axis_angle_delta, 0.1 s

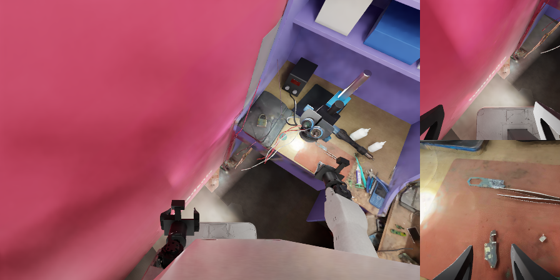R 431 -481 36, 76 -19 -62, -37 -91 -17, 37. L 214 162 161, 65 0 -76, 0 -100 0, 89. Base. Camera 162 60 992, 38 0 -92, 1 -100 0

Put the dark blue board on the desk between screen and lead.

right position: 0.4 0.0 -0.1; rotation: -0.07 -0.53 0.84 0.8; gripper: 3.9
left rotation: -0.72 -0.49 -0.50 0.1
